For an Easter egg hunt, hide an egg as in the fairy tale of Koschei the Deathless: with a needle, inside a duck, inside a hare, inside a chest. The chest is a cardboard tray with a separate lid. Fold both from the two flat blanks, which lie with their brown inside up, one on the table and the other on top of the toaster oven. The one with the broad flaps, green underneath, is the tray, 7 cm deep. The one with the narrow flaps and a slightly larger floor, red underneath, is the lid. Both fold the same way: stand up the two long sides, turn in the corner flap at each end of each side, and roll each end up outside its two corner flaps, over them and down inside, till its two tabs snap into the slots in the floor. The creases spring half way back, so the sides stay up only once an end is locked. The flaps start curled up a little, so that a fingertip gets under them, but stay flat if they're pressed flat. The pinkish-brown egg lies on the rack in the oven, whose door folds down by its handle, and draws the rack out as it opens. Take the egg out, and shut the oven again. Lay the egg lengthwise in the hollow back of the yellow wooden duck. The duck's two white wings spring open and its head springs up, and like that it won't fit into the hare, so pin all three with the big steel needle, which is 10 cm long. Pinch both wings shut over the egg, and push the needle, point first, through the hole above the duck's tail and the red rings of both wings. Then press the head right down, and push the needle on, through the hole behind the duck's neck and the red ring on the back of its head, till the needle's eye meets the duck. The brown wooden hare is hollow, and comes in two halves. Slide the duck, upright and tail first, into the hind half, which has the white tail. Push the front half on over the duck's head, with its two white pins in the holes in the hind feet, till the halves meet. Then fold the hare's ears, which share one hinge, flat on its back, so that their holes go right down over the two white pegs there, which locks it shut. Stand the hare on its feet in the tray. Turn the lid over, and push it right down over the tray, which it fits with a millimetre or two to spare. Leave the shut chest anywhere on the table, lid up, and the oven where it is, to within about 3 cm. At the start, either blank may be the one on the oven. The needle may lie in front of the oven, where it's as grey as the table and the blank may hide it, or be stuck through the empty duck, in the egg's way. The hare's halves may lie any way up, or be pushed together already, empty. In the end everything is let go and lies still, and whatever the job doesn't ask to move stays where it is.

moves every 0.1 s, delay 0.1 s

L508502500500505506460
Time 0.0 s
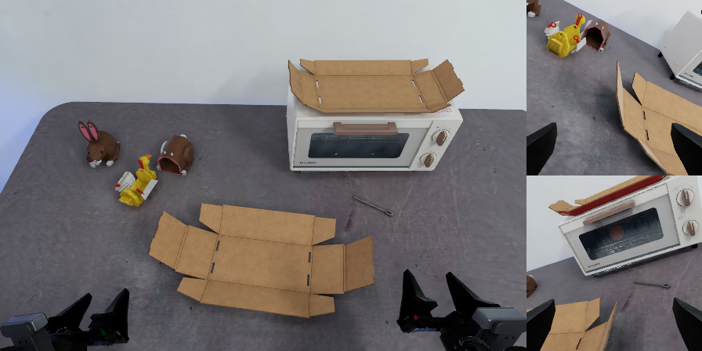C552 R570641309486512598592537509088 L439654307526528592588453490088

L516505499500510513460
L518505500501512517460
L517503500503512518472
L517502501504512518485
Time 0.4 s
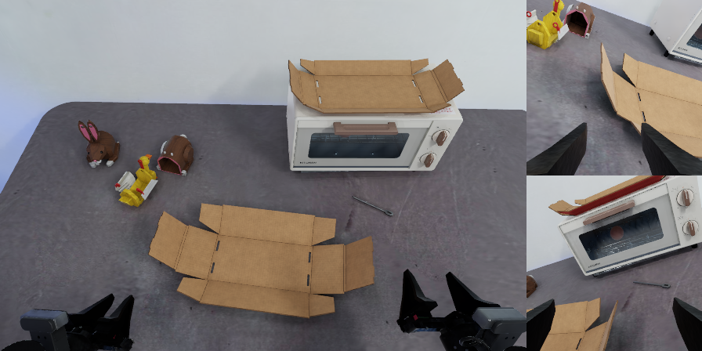C552 R570641309486512598592537509088 L445657306534534588591465479037

L517502501504513518495
L517502501505513517500
L518501501505514517500
L518501501505514516500
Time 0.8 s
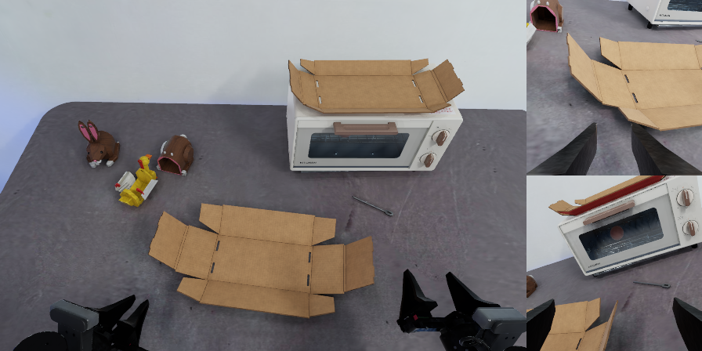C552 R570641309486512598592537509088 L453660306541540582591485461027

L518501502506514516500
L518501502507514516500
L518501501507514515500
L519500501507515515500
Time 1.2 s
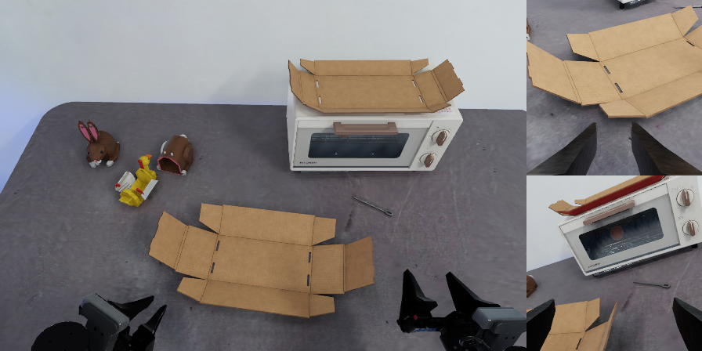C552 R570641309486512598592537509088 L460662305548545575583505444027

L519501501507515515500
L519501502507515514500
L518502502507515514500
L519501501508516513500
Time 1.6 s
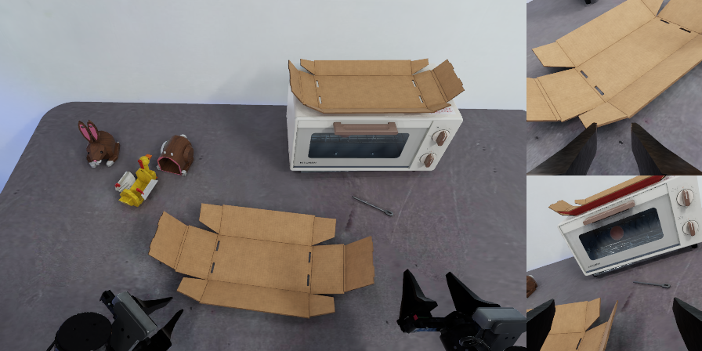C552 R570641309486512598592537509088 L467664305553550568568523430027

L520502500508517513500
L520502500508517513500
L520502500508517512500
L520502500508517512500
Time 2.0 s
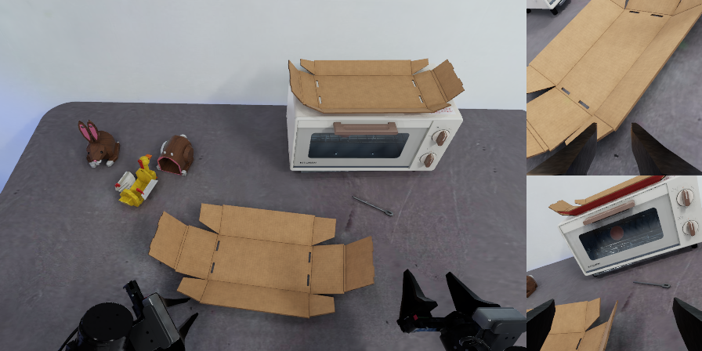C552 R570641309486512598592537509088 L474666305557555561547539421027

L520503500508518512500
L520503500508518512500
L520504499508518511500
L520504500508518510500
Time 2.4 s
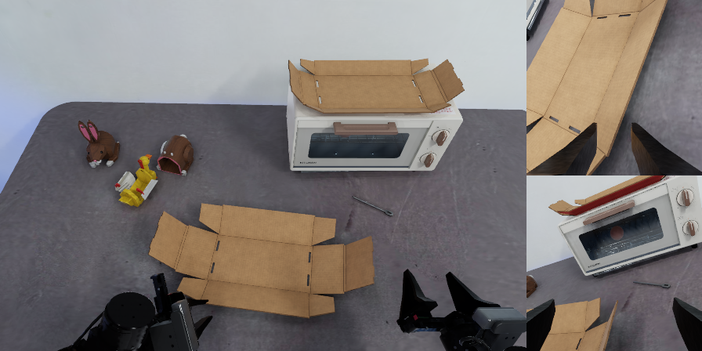C552 R570641309486512598592537509088 L481668305561559553522552417027

L518504500507517510500
L513501500505512506500
L510503500504509504500
L509504501503507503500
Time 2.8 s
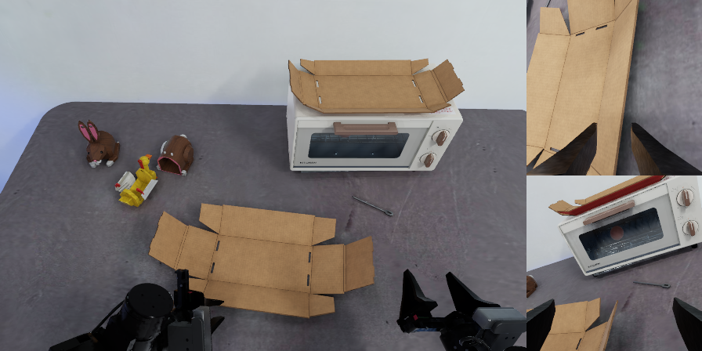C552 R570641309486512598592537509088 L486670305563562547502559419027

L510503501502506503500
L509502501502506502500
L508503502502505502500
L508504502502505502500
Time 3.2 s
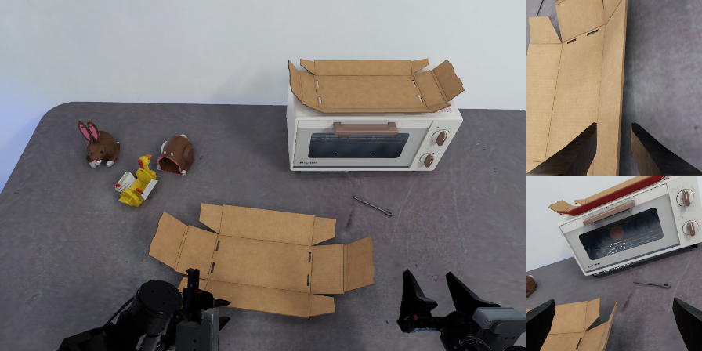C552 R570641309486512598592537509088 L488671305563563544494561421027

L508503501502505502500
L505501500501503501500
L503499500
L502500500
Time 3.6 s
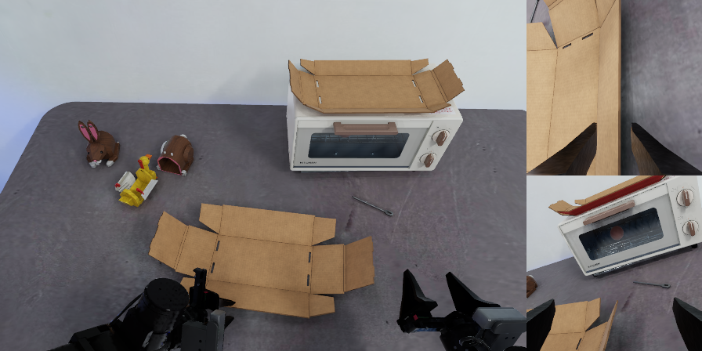C552 R570641309486512598592537509088 L490672306563564543490562423027

L502500500
hold
hold
hold
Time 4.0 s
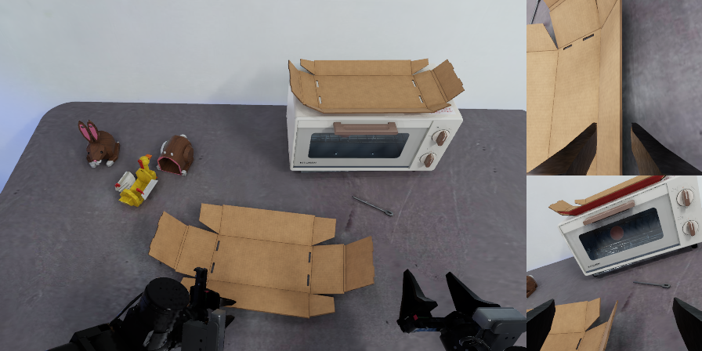C552 R570641309486512598592537509088 L490672306564564543490563423027

hold
hold
L506506503
L512512507
L509508506
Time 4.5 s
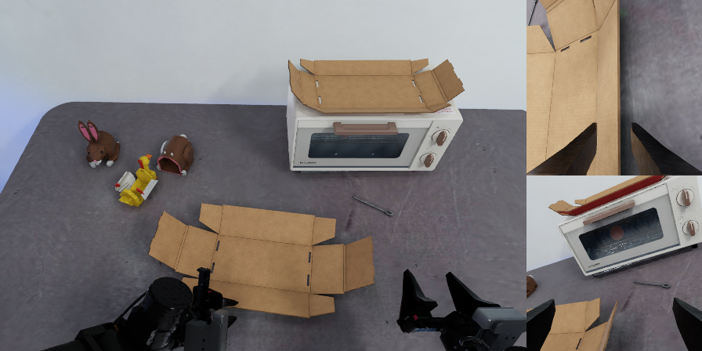C552 R570641309486512598592537509088 L492674306564565542488562422027

L508505507
L509507508
L508508508
L504504505
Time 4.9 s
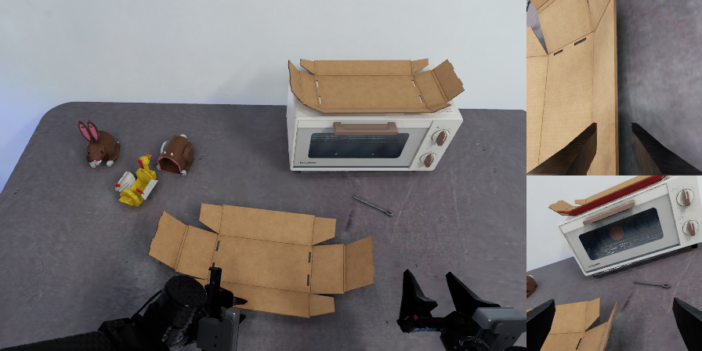C552 R570641309486512598592537509088 L496678308564565542488562423027

L504503504
L504505504
L504505505
L504505505
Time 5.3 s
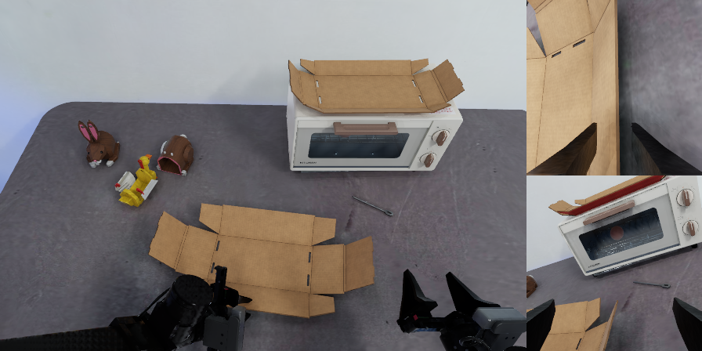C552 R570641309486512598592537509088 L498679309564564542488562423027

L504505505
L503505504
L501502503500499500473
L500501502500499500473
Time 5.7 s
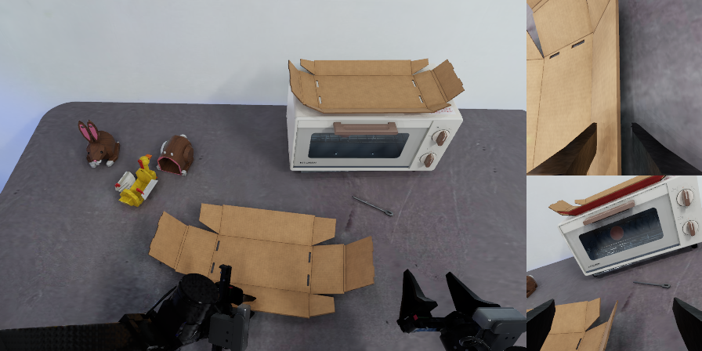C552 R570641309486512598592537509088 L500681311564564542488562423021

L499501501500499500487
L495511494496500503500
L494513493495500504500
L494513492495500504500
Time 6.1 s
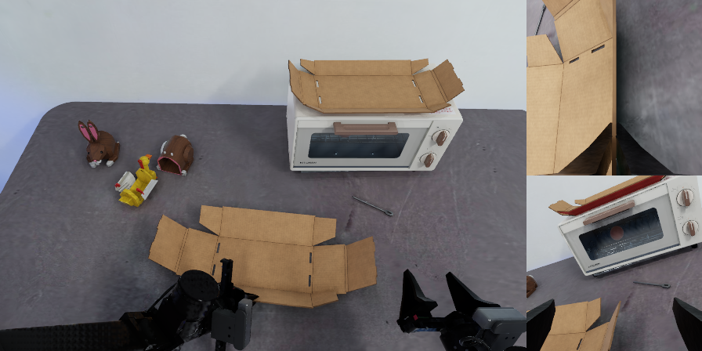C552 R570641309486512598592537509088 L501677313566560545491567426002

L494512493495500503500
L494512493495500503499
L494511493495500503499
L495511493496500503499
L495511493495500503499
L494511494495500503499
L494511493495500503499
L495511493495500503499
L494511493495500503499
L494511493495500503499
L495511494496500503499
L495511493496500503499
L495510494496500503499
L495510494496500503499
R495503504495497495460 L495507496495501502499
R491505509490493490460 L496504499495502500499
R488506511488490486460 L496501500496502500499
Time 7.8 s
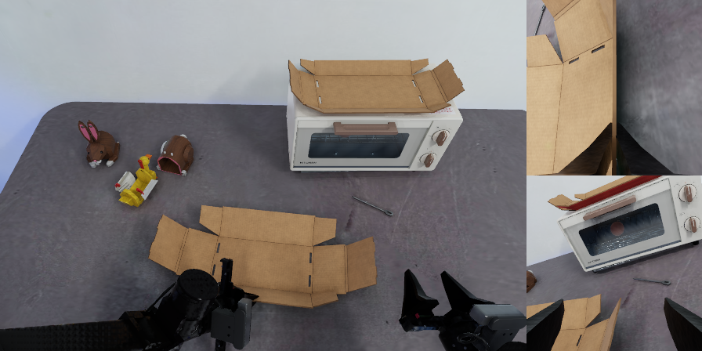C552 R569642310484517597593535509065 L501677313567560544491566425002

R487505511488489485460 L497498503
R486506511488488486460 L497495505
R487508510487487486473 L497492507
R487508509487486487492 L499491501494499502499
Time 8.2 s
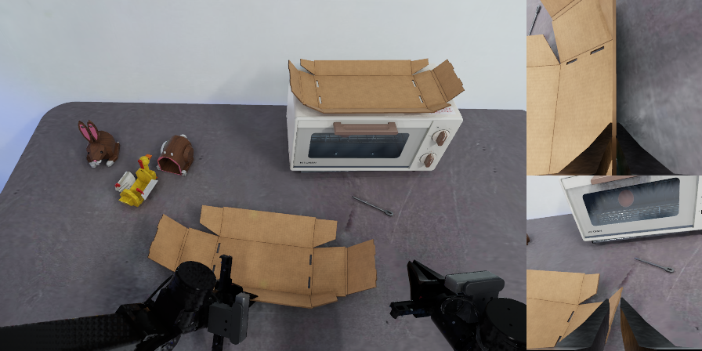C552 R565644315477536590597520516004 L501677313568562539489561422002

R486508509488485488500 L500491494489500503499
R485509509488485488500 L501492489485501503499
R485509509488484489500 L503492486484502503499
R486509510488484490500 L504493485484502502499
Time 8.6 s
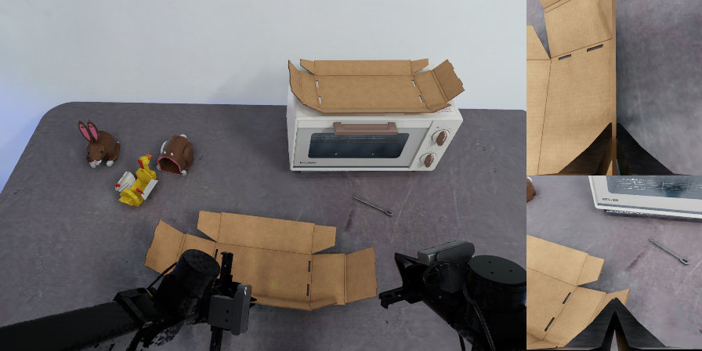C552 R560647319469554579595509531000 L500676310565571527487546412002

R486509509488483490500 L504493485484502502499
R485509508488482491500 L505493486484502502499
R485508508488481492500 L505493486484502502499
R485509508488481493500 L505493486484502501499
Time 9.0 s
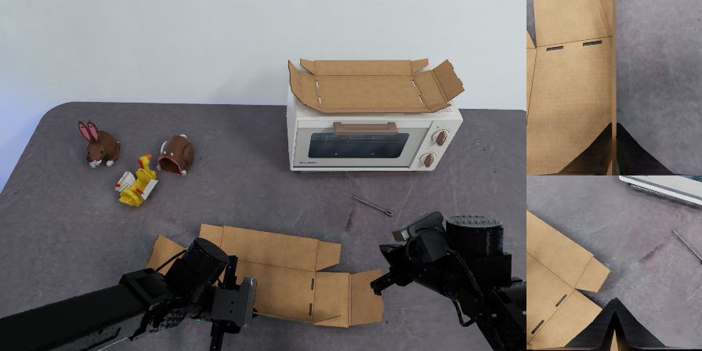C552 R555649324463569562588504548000 L501675303561579508483523404002

R485509507488481494500 L505494487483502501499
R484509507488480496500 L505494493491501500499
R484509507488480497500 L504494499
R484509506488480498500 L505497504503501498499
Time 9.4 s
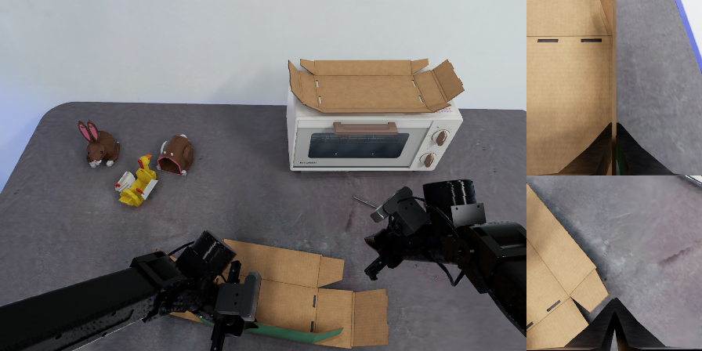C552 R551652329457580542575506566000 L501675298558581491482502402002

R484508506488479498500 L505499506504501498499
R484508506487479500500 L505501507504501497499
R483508505487479501500 L506502507504501497499
R483508504487480502500 L506501507505501498499
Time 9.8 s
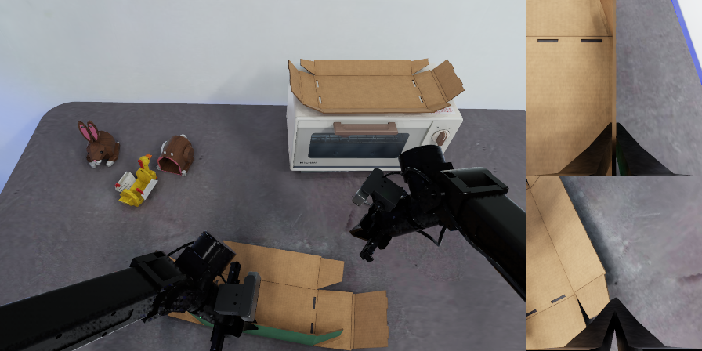C552 R545654334451585519557515581000 L501675298559580490482501402002

R483508504487480503500 L504501508506500499499
R484508504487481505500 L504501508506500499499
R486508502488483505500 L504501508506500500499
R488506499490486505500 L504501508506500500499
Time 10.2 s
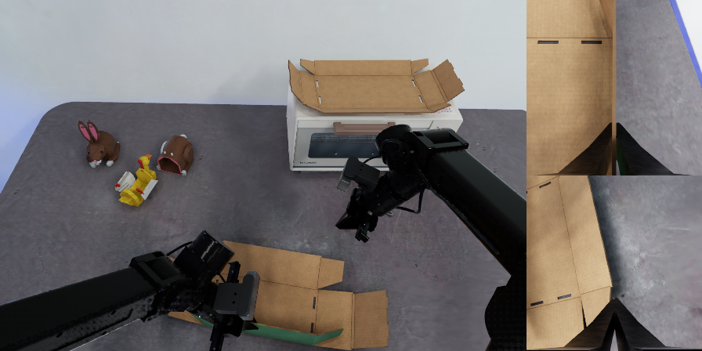C552 R540657339448585496537527589000 L501675298560579489482501402002

R490506497492490504500 L504501508506500500499
R492506497493492504500 L504501508506500500499
R492506498493493504500 L504501508506500500499
R493506497493494504500 L504501508506500499499
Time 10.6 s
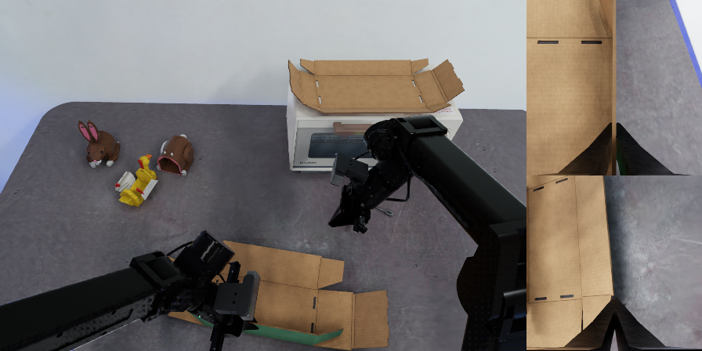C552 R538659341446583484526534591000 L501675298560579490482500402002

R493507497494494503500 L504501508506500499499
R493507498494494503500 L504501508506500500499
R494505496495496503500 L504501509506500500499
R496502494495498503500 L504501508506500500499
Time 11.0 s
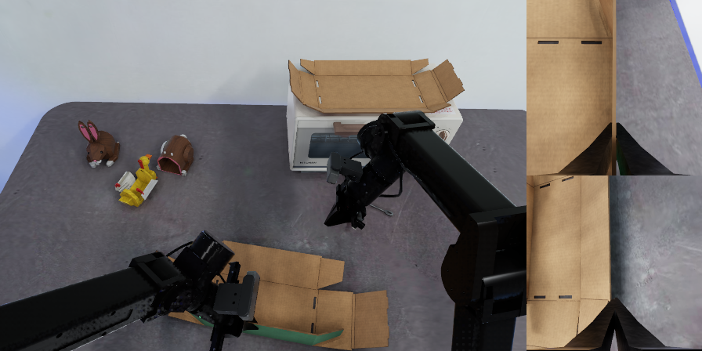C552 R536661342446581478519537591000 L501675298560579490482501402002

R496501495496499502500 L504501508506500500499
R497501495496499502500 L504501508506500500499
R497502495496499501500 L504501508506501500499
R497502495496500501500 L503501508505500500499
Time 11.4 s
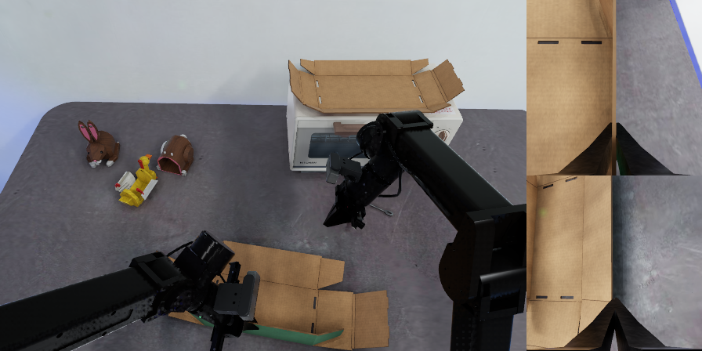C552 R536661342445580477518539591000 L501675298560579490482501402002

R498501496 L503501508505500500499
R499500498 L503501508506500500499
L503501508506500500499
L503501508506500500499
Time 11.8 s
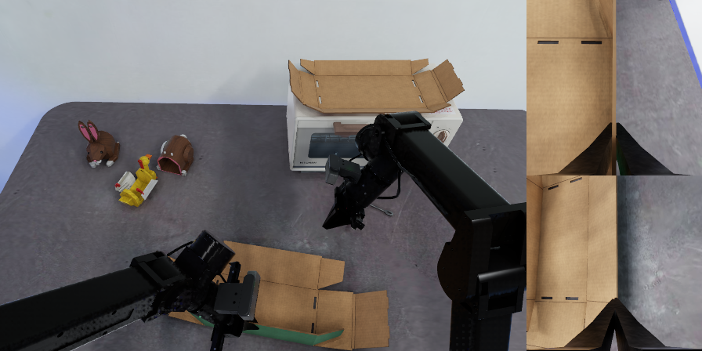C552 R535661341444579474517541590000 L501675298560579489482500402002

L503501508506500500499
L503501508506500500499
L503501508506500500499
L503501508506500500499
R495514498 L503501506506500500499
R491529495 L503501505506500500499
R490531497 L502502504505500500499
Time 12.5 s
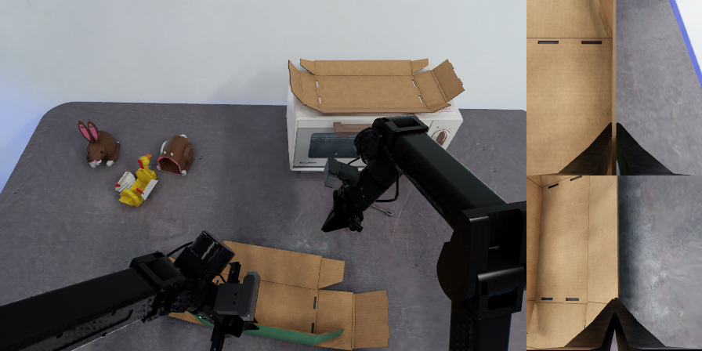C552 R534665339445579473517543589000 L501675298560579490482501402002

R493530500 L502502503505500500499
R494533499 L501502502505500500499
R495531499 L501502501504500500499
R495520494 L501502502504500501499
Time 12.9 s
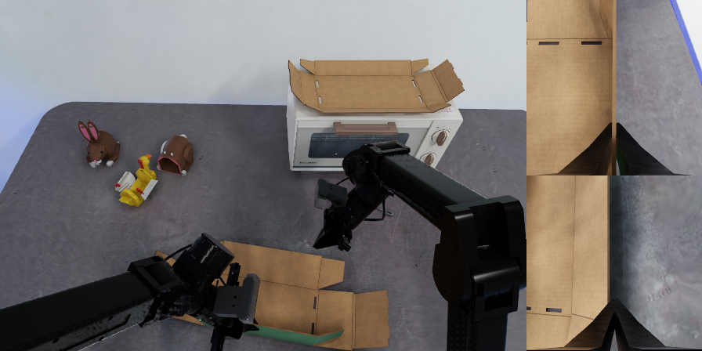C552 R532677337445579473517543589000 L501675297561579492482503402002

R495511489 L501502502503500501499
R495495488 L501502502
R495483486 L501502504503500501499
R495480481 L501502505504500501499
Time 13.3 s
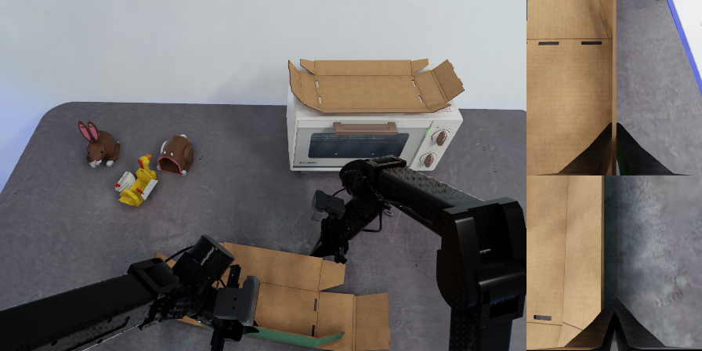C552 R531680334444580476518540590000 L501675297561579491482503402002

R495481478 L501502505504500501499
R504490483498499499500 L501502505504500501499
R514497488498498497500 L501502505504500501499
R522502492500498496500 L501502505504500501499
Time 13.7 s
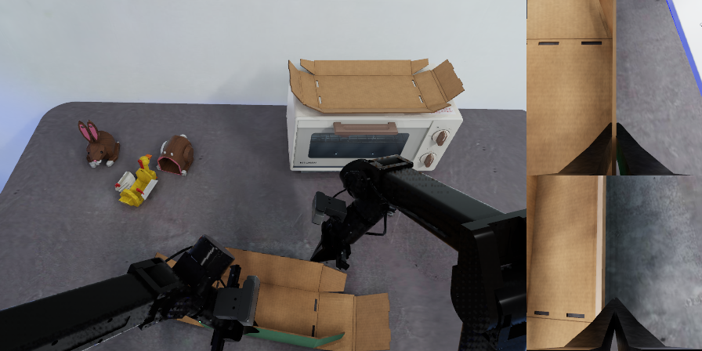C552 R530674328445580475517540590000 L502675297561579491482502402002

R525503493501498495500 L500502505504500501499
R524502495502498495500 L500502505504500501499
R524502495502497494500 L501502505504500501499
R514498493502497496500 L501502505504500501499
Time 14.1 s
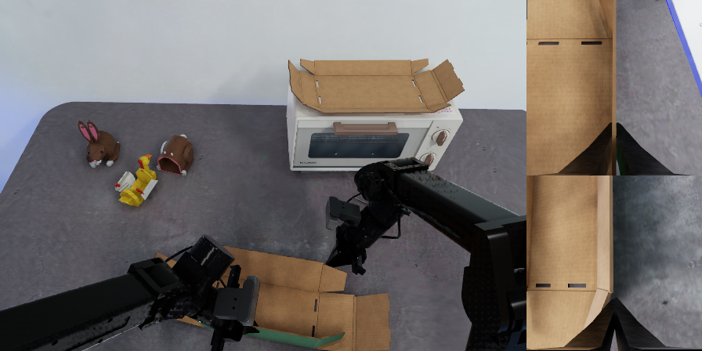C552 R538675326449582474518539590000 L502675296561579491482502402002

R503493492502498497500 L500502505504500501499
R492491493 L500502505504500501499
R485491493 L501502505504500501499
R489494495 L501502505504500501499
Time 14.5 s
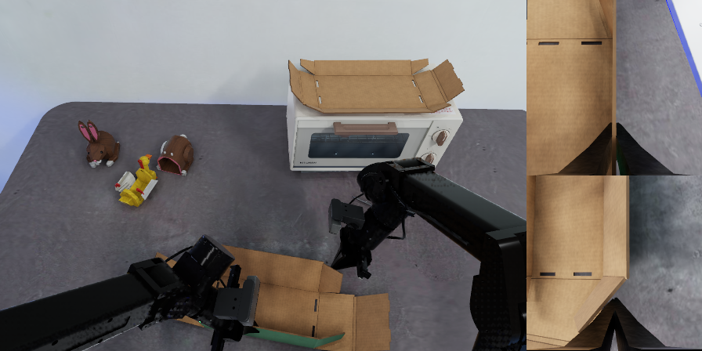C552 R539673324453585475517536592000 L502675296561579491482502402002

R495497498 L500502505504500501499
R498489487505501501500 L501502505504500501499
R498481475510501500500 L501503505504500501499
R497481479511500500500 L500502506504500501499
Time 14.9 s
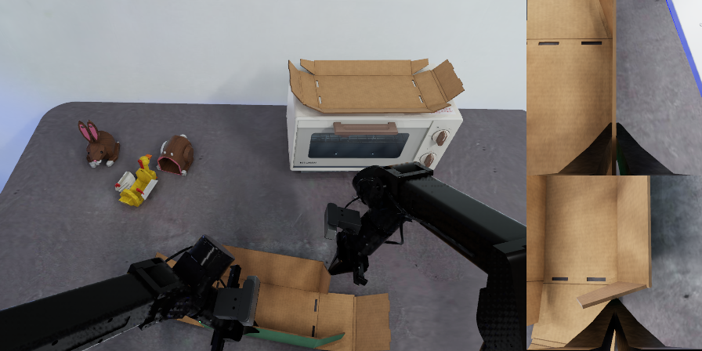C552 R537670319453585478518534592000 L502675296561579491482502402002

R499484480511500500500 L501502506504500501499
R501485476512501499500 L501502505504500501499
R501486480511501498500 L500502505504500501499
R500495479510501497500 L500502505504500501499
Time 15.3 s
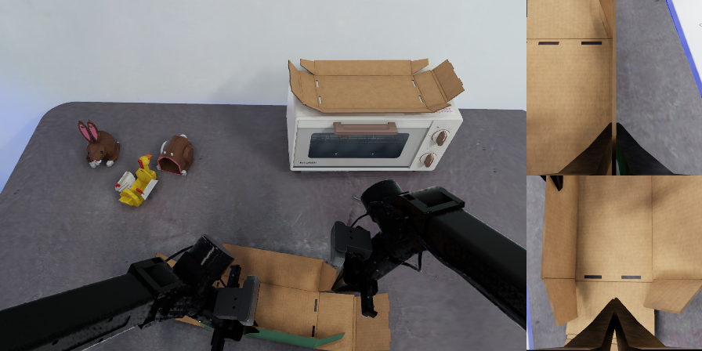C552 R536663309452587489517522596000 L502675297561579491482502402002

R500503472510501496500 L501502505504500501499
R499503476509501497500 L501502505504500501499
R499504479510502497500 L500502505504500501499
R499506475511502496500 L500502505504500501499
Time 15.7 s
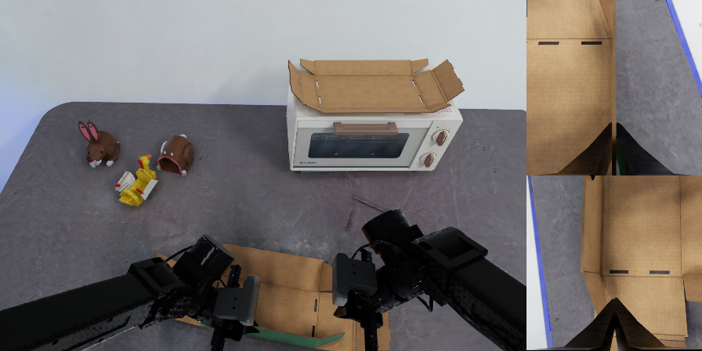C552 R536663297455589497517512598000 L502675297561579491482502402002

R500504478509502497500 L501502505504500501499
R500515488507502498500 L501502505504500501499
R500526494506502498500 L500503505504500501499
R499522499506502499500 L500502505504500501499
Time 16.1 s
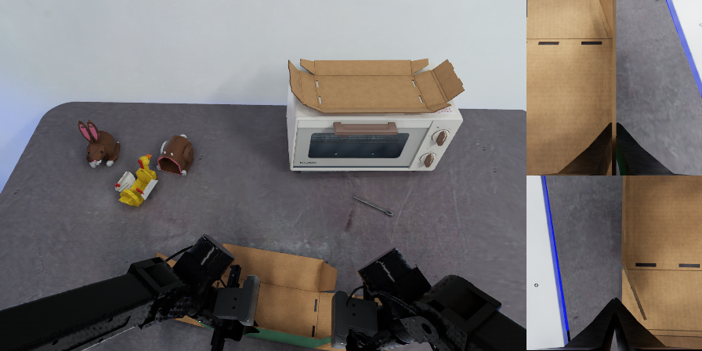C552 R536668287459591503517504598000 L502675297561579491482502402002

R498508513505502501500 L501502505504500501499
R498499524505502501500 L501502505504500501499
R499497519504501501500 L500502505504500501499
R498497517504500501500 L500502505504500501499
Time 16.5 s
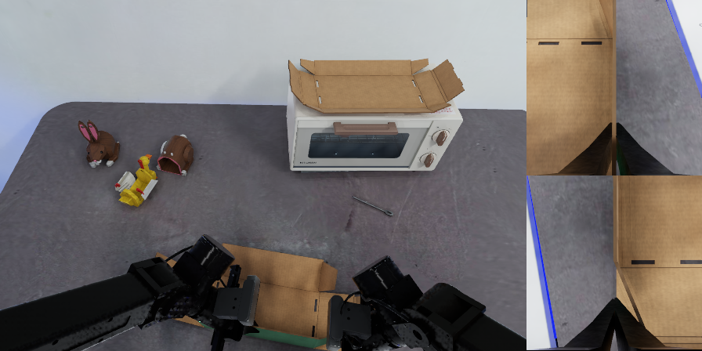C552 R536673290460591506519502598000 L502675297561579491482502402002

R498497517503499501500 L501502505504500501499
R499497519503500501500 L501502505504500501499
R499497514504500501500 L500502505504500501499
R497497512504500501500 L500502505504500501499
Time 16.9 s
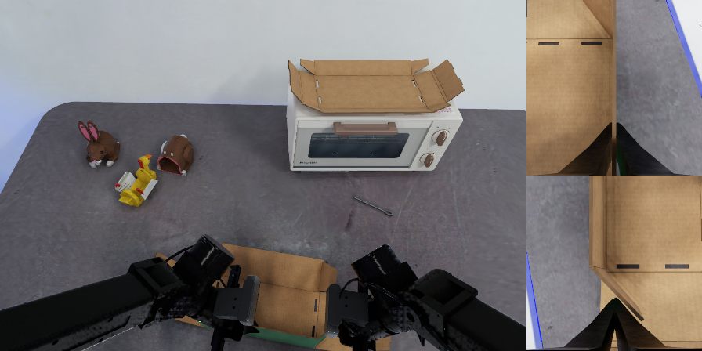C552 R535673294460591505519503598000 L502675297561579491482502402002

R495497512504500501500 L501502505504500501499
R494497513504500501500 L501502505504500501499
R493497513504500501500 L500502505504500501499
R493497513504500501500 L500502505504500501499
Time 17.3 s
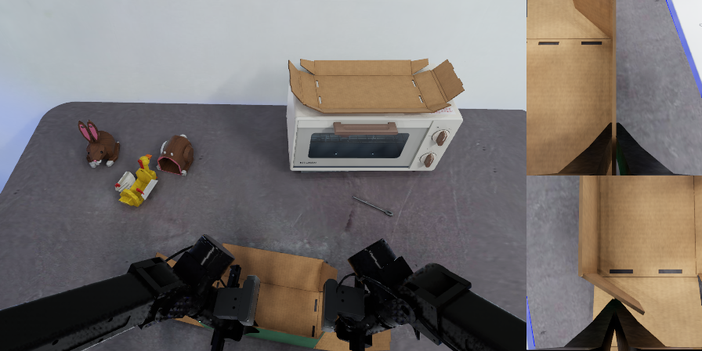C552 R534673296460591505519503598000 L502675297561579491482502402002

R494497512504500501500 L501502505504500501499
R496496510504501501500 L501502505504500501499
R498496508504501501500 L500502505504500501499
R498496508504501501500 L500502505504500501499
